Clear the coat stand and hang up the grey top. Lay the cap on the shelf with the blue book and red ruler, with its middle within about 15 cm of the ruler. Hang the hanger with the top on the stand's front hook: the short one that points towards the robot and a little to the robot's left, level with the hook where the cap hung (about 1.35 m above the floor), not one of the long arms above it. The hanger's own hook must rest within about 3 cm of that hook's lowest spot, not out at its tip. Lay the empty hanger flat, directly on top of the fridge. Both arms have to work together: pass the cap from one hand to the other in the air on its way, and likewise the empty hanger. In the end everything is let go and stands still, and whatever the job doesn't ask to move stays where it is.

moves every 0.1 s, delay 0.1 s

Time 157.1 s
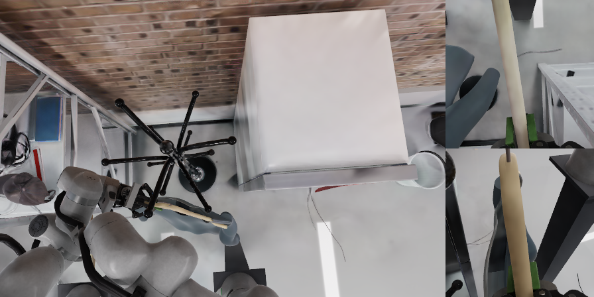C582 R444787238582548470478478405013e462687200 L364826212506599484401504486013e389660181

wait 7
R503501512
R506502524499500501490
R503507530
R497510526499501502490
R492514521
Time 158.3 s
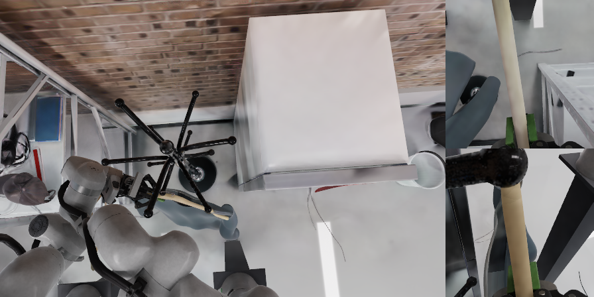C582 R445789248581549469478477405013e462691203 L364826212506599484401504486013e389660181

R492515518499499501490e488524503
R494515517e489524502
R494512515
R496506509
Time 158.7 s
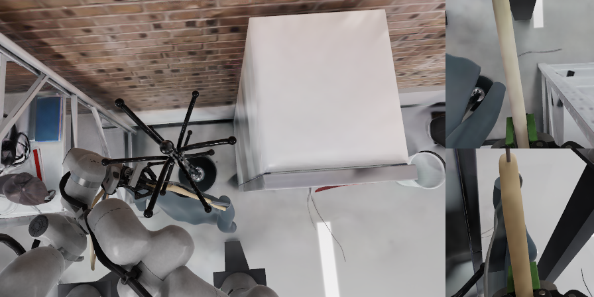C582 R442795255581550470480476405013e458701206 L364826212506599484401504486013e389660181

R500504509
R501505509
R501507509
R501506507
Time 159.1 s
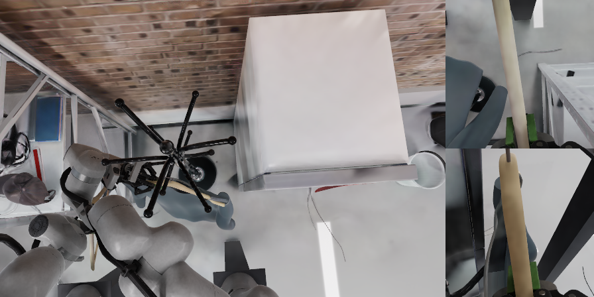C582 R442797259581550469479476405013e457706207 L364826212506599484401504486013e389660181

R500504505
R500504504
R501506504
R501507504
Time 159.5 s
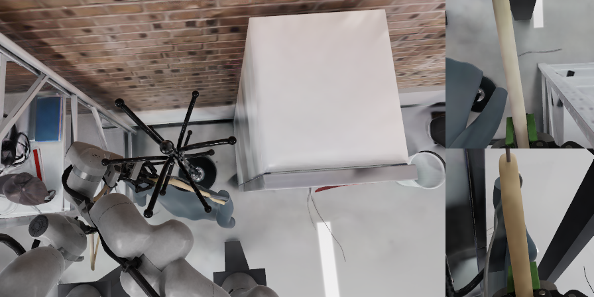C582 R442800261581550469479476405013e457709208 L364826212506599484401504486013e389660181

R500505503
R500502502
hold
hold
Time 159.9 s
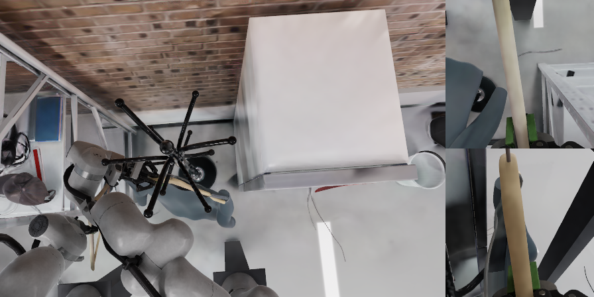C582 R442801262581550469479476405013e457711209 L364826212506599484401504486013e389660181

hold
R500500501501501501534
R500500501501501501534
R500501500500500500532
R500503499500500500522
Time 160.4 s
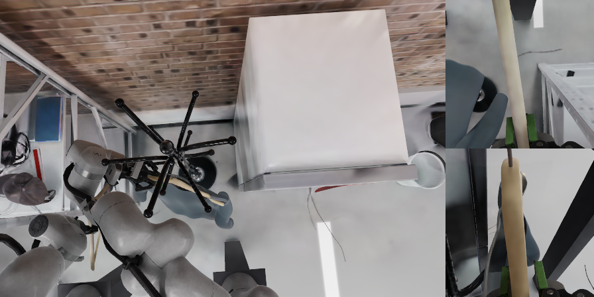C582 R442800262581550469479476405029e457711209 L364826212506599484401504486013e389660181

R499503498500500500513
hold
hold
hold
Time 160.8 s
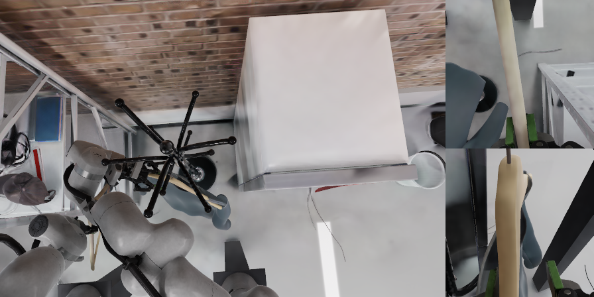C582 R442801262581550469479476405047e457711209 L364826212506599484401504486013e389660181

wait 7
R498485505
R496471509
R495468510
R495472498499502499500
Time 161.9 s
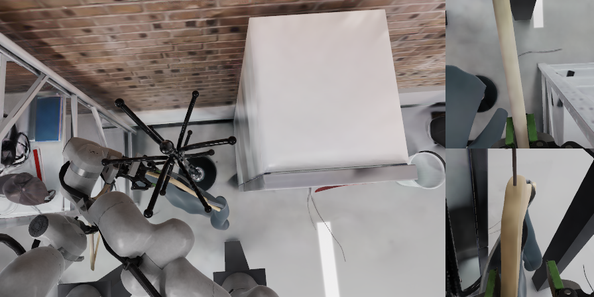C582 R441794264580551469479476405047e457710209 L364826212507599484401504486013e389660181

R494474488497503497500
R494480488498503498500
R491487482498503499500
R491494473496505499500
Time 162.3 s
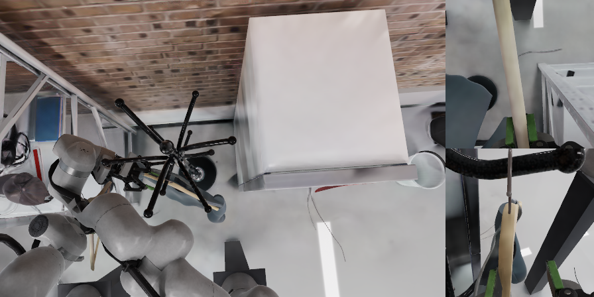C582 R438784260580548464475473407047e457709208 L364826212506599484401504486013e389660181

R488491466496506498500
R492493478498504499500
R493490481498504501500
R492485477497506502500
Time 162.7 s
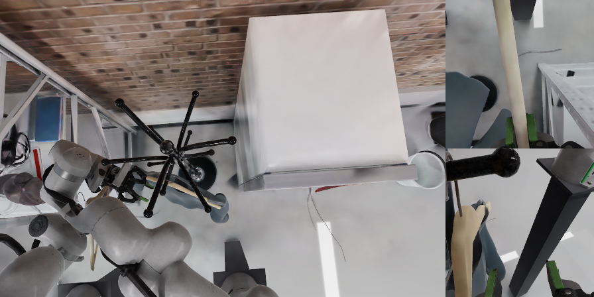C582 R434781249578546457468469410047e457707207 L364826212506599484401504486013e389660181

R489479470496507502500
R494487481498504501500
R497485486499504503500e502480489
R498478486499504505500e505472487 Le506501499
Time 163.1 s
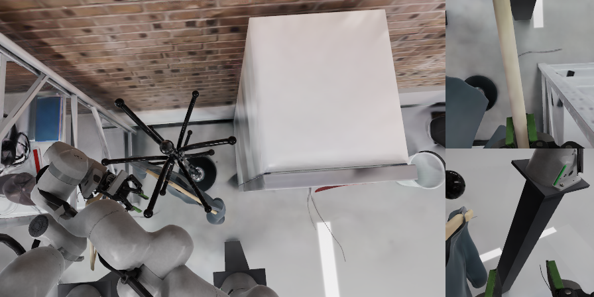C582 R430774240573546449462464415047e458699205 L364826212506599484401504486013e389661181

R496467481499504506500 Le506501498
R498478487499502504500
R500484490499504504500
R500480490499504506500
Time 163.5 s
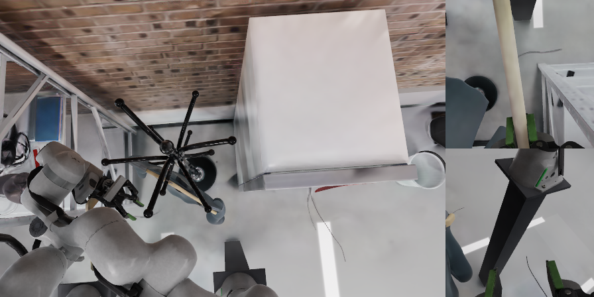C582 R429763234566550444461460417047e462688200 L364826212506599484401504486013e390661181

R499466486500505508500
R500475489501503505500e509476484
R502483489500503505500e508480484
R501482487500502507500
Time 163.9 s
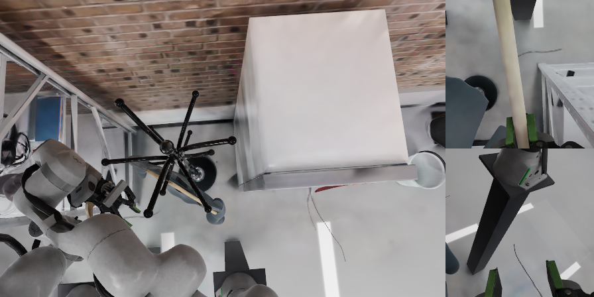C582 R429752230558555440460456420047e468678196 L364826212507599484401504486013e390661181

R502468484501503509500
R503475489501503506500
R506486486502503506500
R508489481503502509500
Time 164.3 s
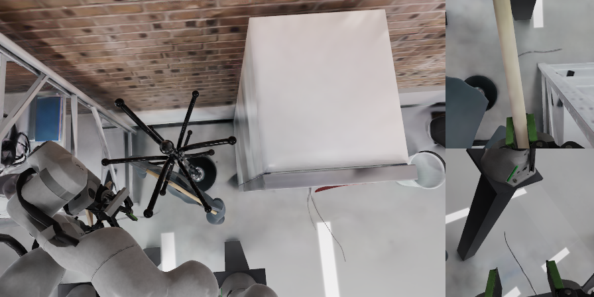C582 R429742224550562439462452421047e475667189 L363826212506599484401504486013e390661181

R512475475504503512500
R509481483503502507500
R512496484504502506500 L506503495495501497490
R515502481506501507500 L511507490490502494490e513510509
